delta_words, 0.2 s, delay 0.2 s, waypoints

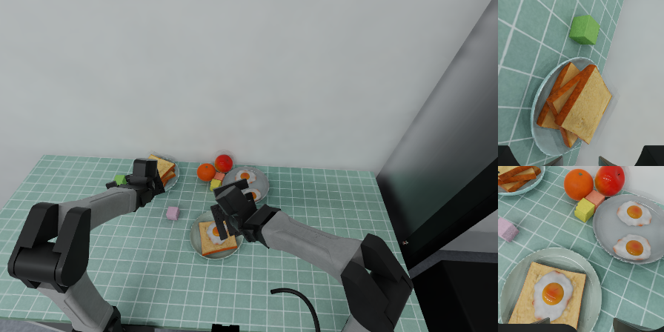R -21 724 378, -26 75 61, 91 -2 41, 74. L -301 728 565, -33 64 70, -27 -77 58, 40. Camera 828, 2 76 65, 100 -3 0

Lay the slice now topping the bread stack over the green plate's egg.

R right 65 up 42 near 2 tipaway 2 ccw 1 tipleft 1 L right 0 tipaway 0 open 1
